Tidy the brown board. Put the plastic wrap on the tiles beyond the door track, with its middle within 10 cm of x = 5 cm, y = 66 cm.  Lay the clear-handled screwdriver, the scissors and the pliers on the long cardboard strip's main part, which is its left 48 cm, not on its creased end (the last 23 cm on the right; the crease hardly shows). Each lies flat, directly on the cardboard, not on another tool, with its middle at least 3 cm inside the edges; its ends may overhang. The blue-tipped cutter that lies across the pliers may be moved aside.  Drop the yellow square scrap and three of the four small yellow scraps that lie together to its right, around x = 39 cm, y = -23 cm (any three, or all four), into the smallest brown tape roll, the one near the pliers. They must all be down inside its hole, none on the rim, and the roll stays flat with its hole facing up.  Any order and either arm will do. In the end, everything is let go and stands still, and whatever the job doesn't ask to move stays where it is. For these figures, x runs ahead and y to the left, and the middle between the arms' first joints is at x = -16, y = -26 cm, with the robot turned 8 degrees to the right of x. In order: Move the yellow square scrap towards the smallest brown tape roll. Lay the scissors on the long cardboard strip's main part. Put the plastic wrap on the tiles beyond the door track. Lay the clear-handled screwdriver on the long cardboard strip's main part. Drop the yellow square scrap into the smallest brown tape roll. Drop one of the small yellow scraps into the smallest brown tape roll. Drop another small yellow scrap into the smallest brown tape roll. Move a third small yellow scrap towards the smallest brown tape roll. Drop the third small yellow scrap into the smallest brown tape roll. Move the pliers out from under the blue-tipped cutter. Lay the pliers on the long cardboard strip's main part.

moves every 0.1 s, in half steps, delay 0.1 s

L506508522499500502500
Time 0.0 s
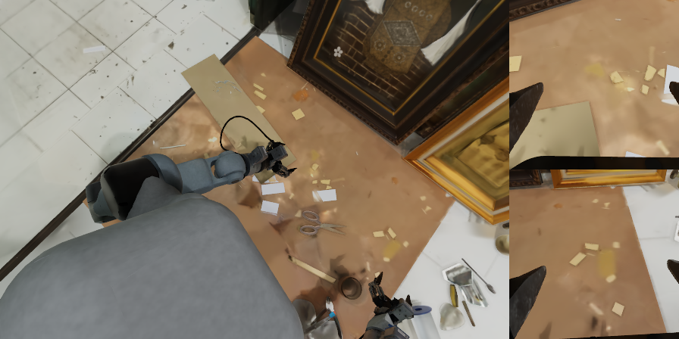C573 R613740226556554562574499433102e500679126 L532747337573560534541502409102e394689281

L510516544498498506500
L519532589497494510489
L527542615493494512490
L529548633495494514485e572522601
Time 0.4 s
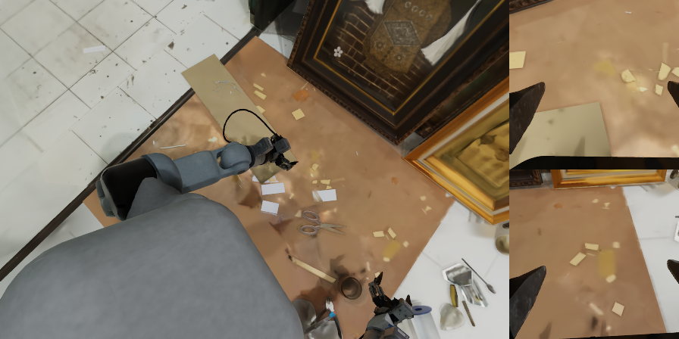C573 R613740226556554562574499433102e500679126 L535752347569565533542501409097e400692287

L529550633495494514490e573512606
L528560627494494515486
L528562623491494516490
L526566623491494516487
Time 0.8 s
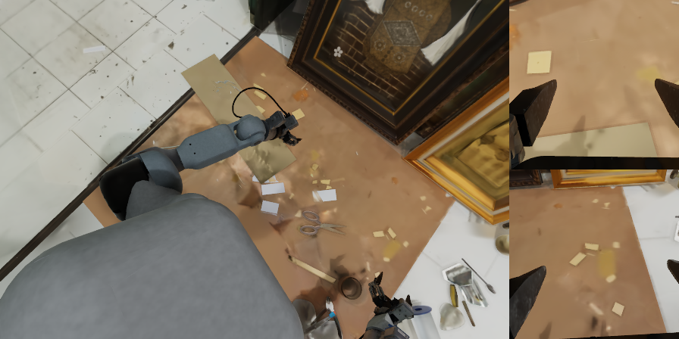C573 R613740226556554562574499433102e500679126 L541762372561573532545501411080e415695306

L526570623492492514491e594482595
L523580617492492514488e599474588
L520588614494494515492
L513592590494496511491
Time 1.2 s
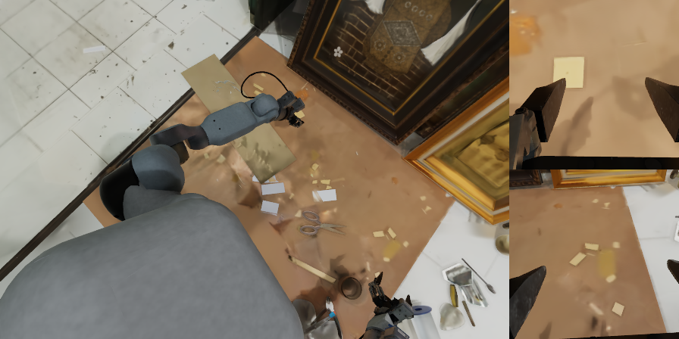C573 R613740226556554562574499433102e500679126 L546776395553579530549500413066e434692322

L509592569496496509495
L498578536496496509500
L495554516496498505500
L495526506
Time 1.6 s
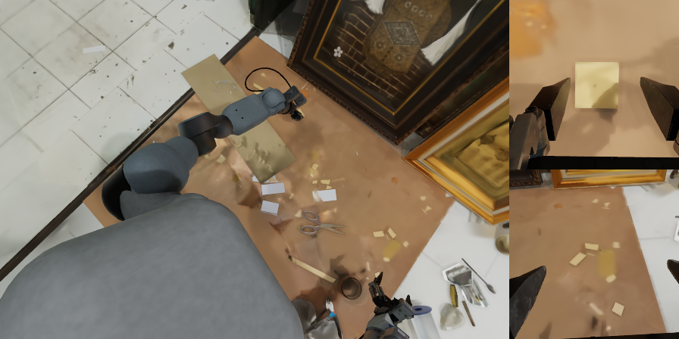C573 R613740226556554562574499433102e500679126 L549792407548583529551500414060e453688329

L493512502
hold
L504498501
hold
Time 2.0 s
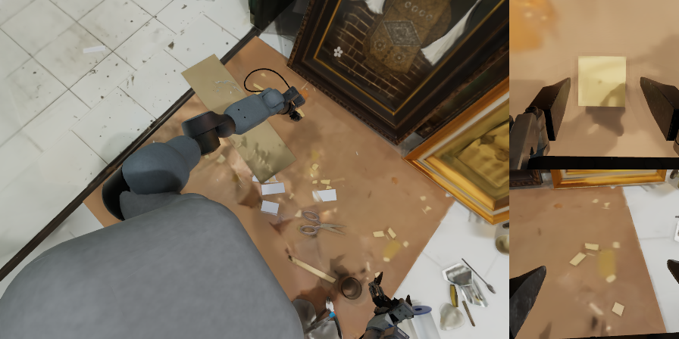C573 R613740226556554562574499433102e500679126 L548794407548583528551500414060e456687330

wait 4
L502510501
L500520503
L498526503
L495524504
L496518502
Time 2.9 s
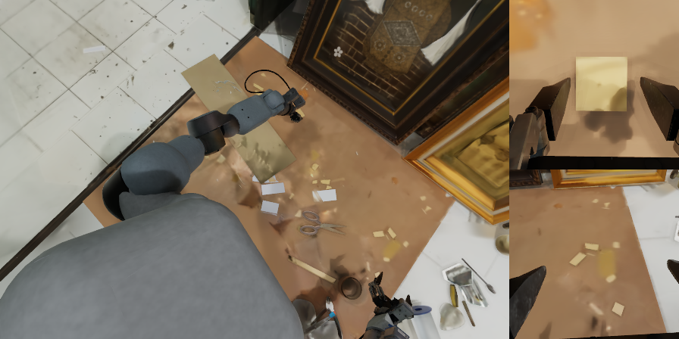C573 R613740226556554562574499433102e500679126 L549797408548583528550500414060e460686330

L497512500
L497506500500498500478
L496504499500498500478
L494504498500498503484
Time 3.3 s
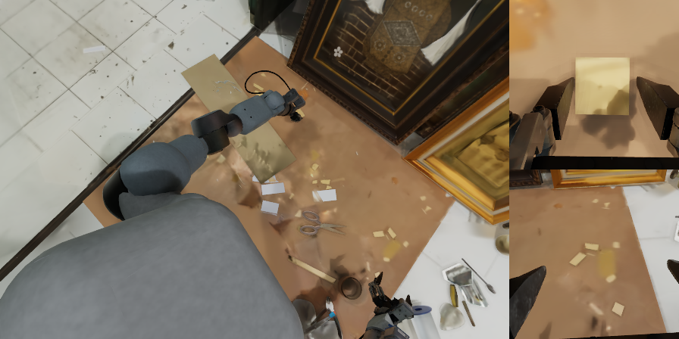C573 R613740226556554562574499433102e500679126 L549798408549583529551500414054e463685330

L492506497500498503494
L494506498499500502494
L494506498499500502494
L494494498499500502504
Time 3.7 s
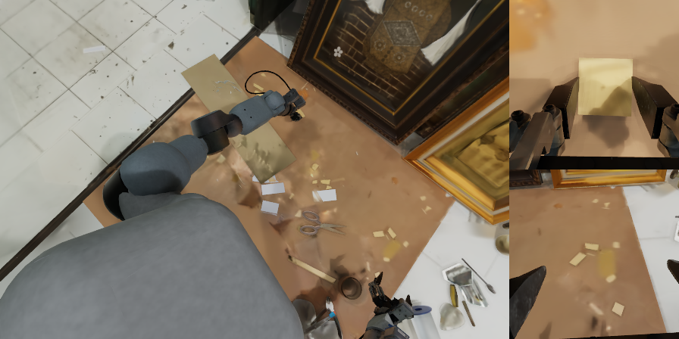C573 R613740226556554562574499433102e500679126 L549798408549583529551500414045e462686330

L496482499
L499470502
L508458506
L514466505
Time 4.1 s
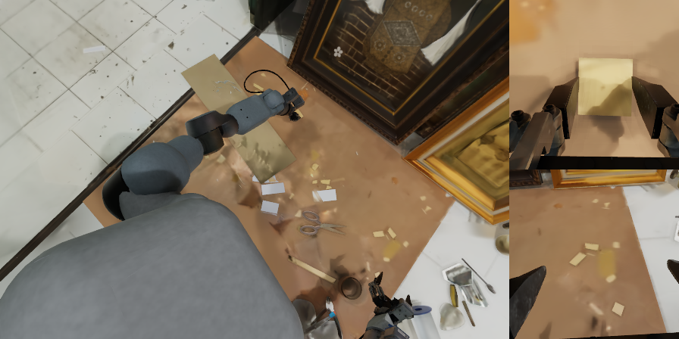C573 R613740226556554562574499433102e500679126 L547796408547584528551500414045e458687330

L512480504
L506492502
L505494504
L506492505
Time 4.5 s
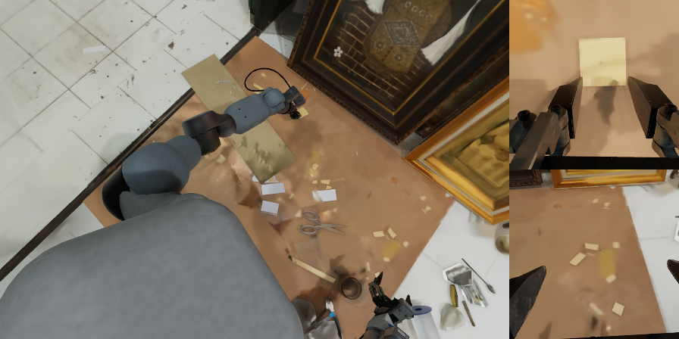C573 R613740226556554562574499433102e500679126 L548794408547584528551500414039e456687330

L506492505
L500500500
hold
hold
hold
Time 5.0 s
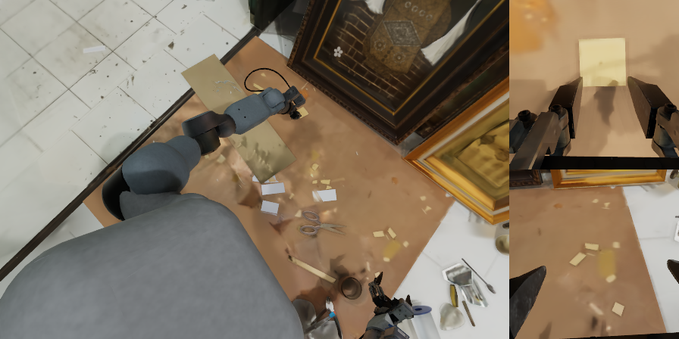C573 R613740226556554562574499433102e500679126 L548794408548583528551500414039e456687330

hold
hold
L506496505502496497514
L513494510505494494505
L521494508508490486513
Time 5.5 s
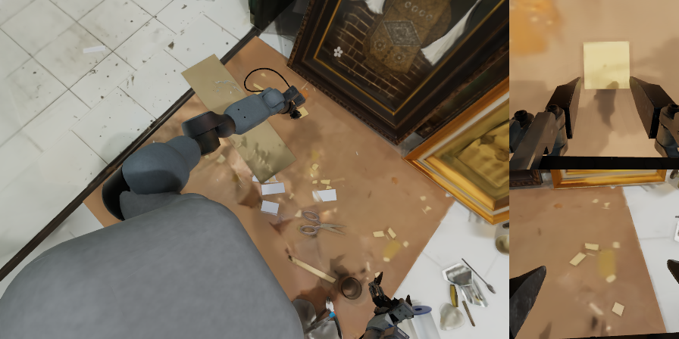C573 R613740226556554562574499433102e500679126 L549793409548582531553501415045e456688329

L524494511510488483508
L514506505507490488511
L510510503505494494506
L503508502
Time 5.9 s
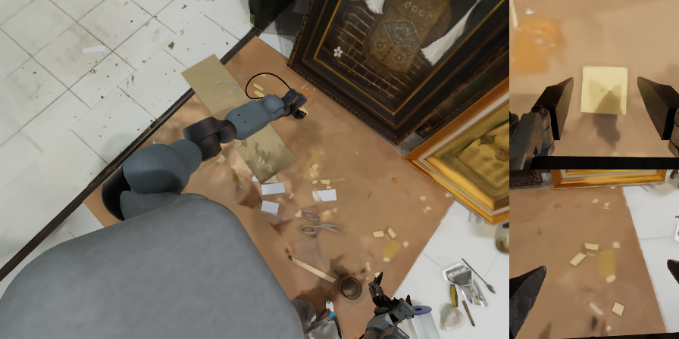C573 R613740226556554562574499433102e500679126 L553792411554575539558500419057e457690326

hold
hold
hold
hold
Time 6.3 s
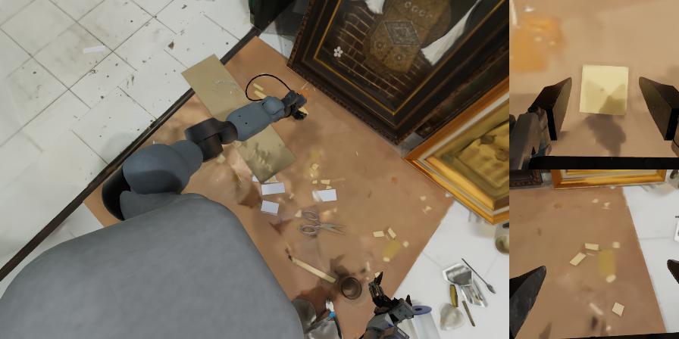C573 R613740226556554562574499433102e500679126 L553793411554574540559501419058e458690326

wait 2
L500512497
L500524497
L498530496
L497528498
L497520498
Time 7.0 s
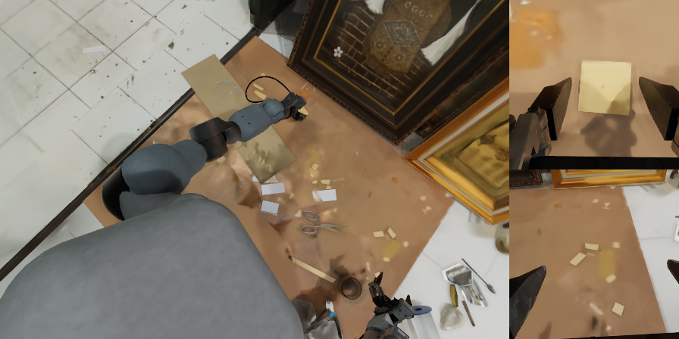C573 R613740226556554562574499433102e500679126 L553796411554574540559501419058e462689326

L498514496
L500508497497500500480
L500504497497500500480
L497504498499500502485
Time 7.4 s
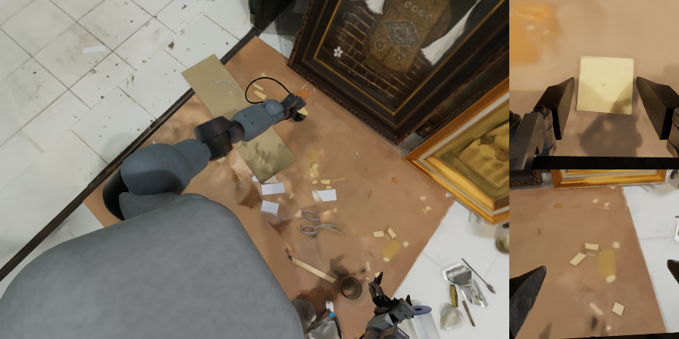C573 R613740226556554562574499433102e500679126 L553798411554574540559500419050e465688326

L497504498500500500494
L498504496500500500494
L498504496499500502494
L498492499499500502504
L498480499
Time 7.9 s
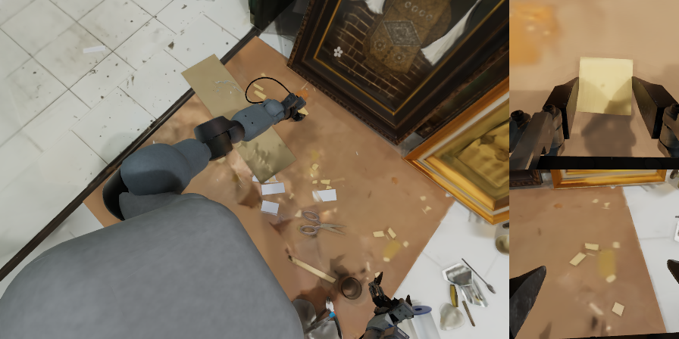C573 R613740226556554562574499433102e500679126 L553798411554575540559500419045e464688326

L502468501
L506458505
L509468504
L506484505
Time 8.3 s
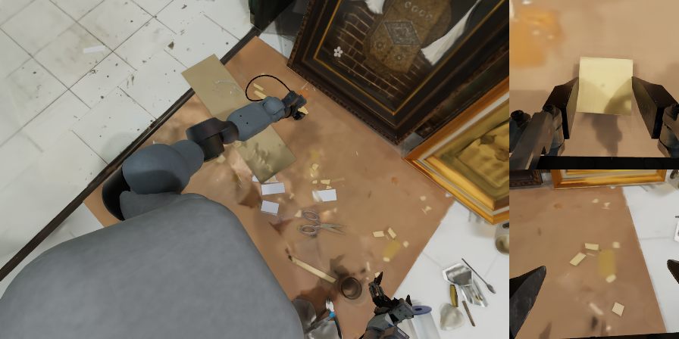C573 R613740226556554562574499433102e500679126 L553794411553575539559500419045e459690326

L503496502
L502496501
L500496503
L500496503
L502496504
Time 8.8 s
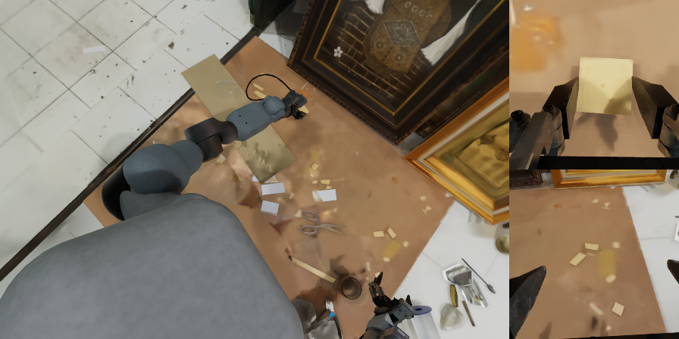C573 R613740226556554562574499433102e500679126 L553793411553575539559500419045e457690325

L500498503
hold
L500484480501498498500
L500470460501496498500
L503470408500492500500
L505472372501486498500
L511480344498486496500
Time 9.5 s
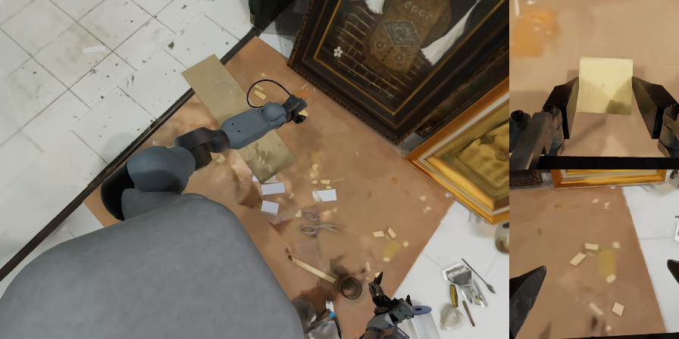C573 R613740226556554562574499433102e500679126 L551788401550575544565502424045e448696317

L504486346498486496500
L503486355500486497500
L501492351500484497500e469520415
L501496351500484497500e474512424
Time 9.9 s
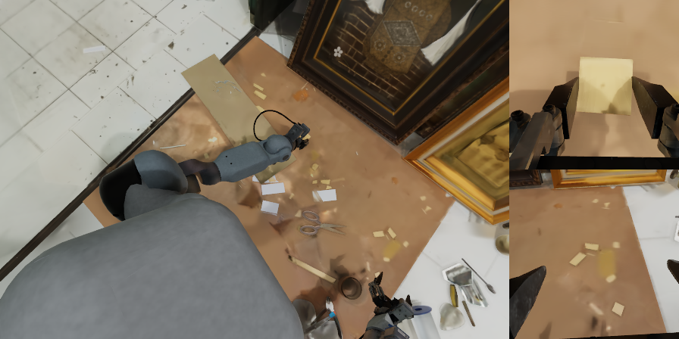C573 R613740226556554562574499433102e500679126 L551786371545575549573501432045e440703295

L503500348500488500500
L504504344498486499500
L500506348498484499500
L499514347498484499500e501500441
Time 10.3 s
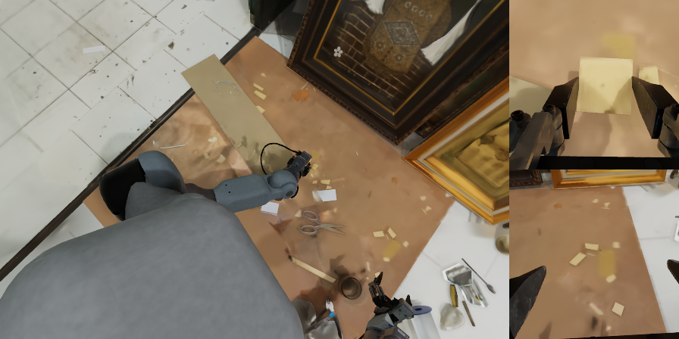C573 R613740226556554562574499433102e500679126 L551786343539574555581501441045e437705279

L499520350498486499500e505498469
L500534366499490502500
L500546376499490502500
L499546424e529504524
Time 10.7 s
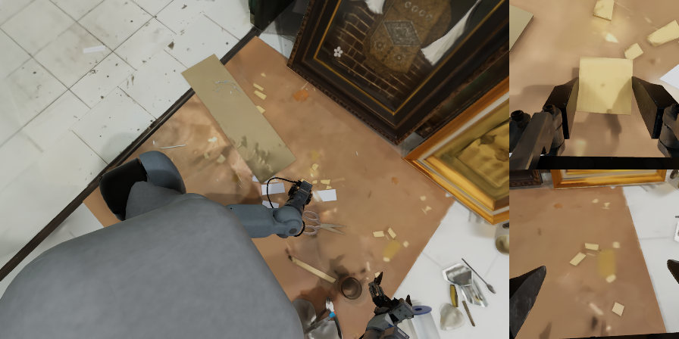C573 R613740226556554562574499433102e500679126 L550791315533574559588499452045e439705271

L506540462e526502529
L502524494
L501512498
L503504500500500500514e511500533
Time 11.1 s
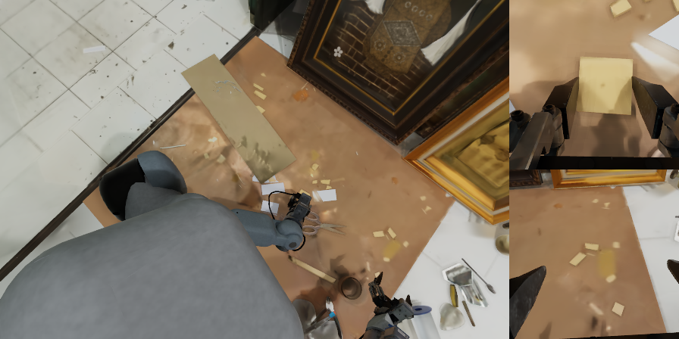C573 R613740226556554562574499433102e500679126 L550797308532574559588500453045e443706275

L503502500500500500512e512500544
L508496503503502500509
L506498499
hold
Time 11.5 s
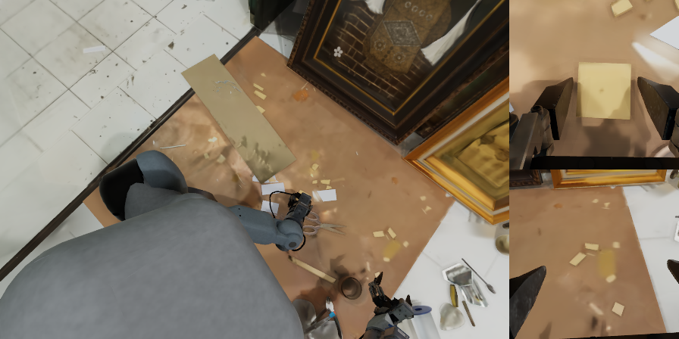C573 R613740226556554562574499433102e500679126 L550798308531574559588500453056e444706280

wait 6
L502474494497506500500
L506448489496512502500
L522434467488536506500
L533436445480558513500e469486596
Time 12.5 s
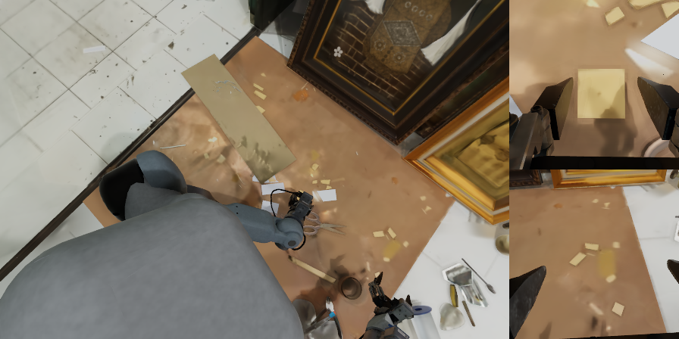C573 R613740226556554562574499433102e500679126 L551792306534577554584501446056e442705284

L538446441482568514500e490482612
L549452444485570514500
L542470439487568518500
L540478445490568520500e566468596
